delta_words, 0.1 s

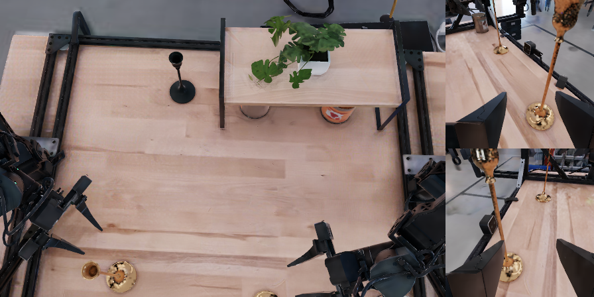R 142 845 30, -90 40 -20, -22 0 98, 52. L -260 833 106, 74 42 -52, -57 0 -82, 49. Camera 999, 0 94 33, 100 0 0

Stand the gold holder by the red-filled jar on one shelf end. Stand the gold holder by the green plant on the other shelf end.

R up 3 near 12 ccw 3 close 1 L left 3 up 2 near 12 tipnear 1 cw 1 open 1
